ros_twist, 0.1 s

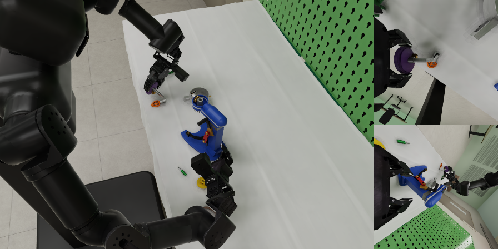R 471 -130 162, 22 94 -28, 83 -3 55, 60. L 314 340 48, -50 -16 -85, -63 -60 49, 72. Camera 242 -662 1050, 14 60 -79, 97 -23 0

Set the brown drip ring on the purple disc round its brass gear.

right_twist: {linear: {x: 0.000, y: 0.000, z: 0.000}, angular: {x: 0.00, y: 0.00, z: 0.00}}
right_gripper: {position: 0.060}
left_twist: {linear: {x: 0.012, y: -0.002, z: 0.024}, angular: {x: -0.01, y: -0.03, z: -0.01}}
left_gripper: {position: 0.060}
